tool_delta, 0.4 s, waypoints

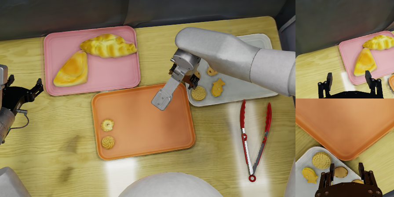R 108 1083 346, 0 100 1, -84 0 55, 52. L -335 957 301, 12 58 81, 99 -1 -14, 71. Camera 1140, 0 97 26, 100 0 0

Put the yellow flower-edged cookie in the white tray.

R650577499500500527501
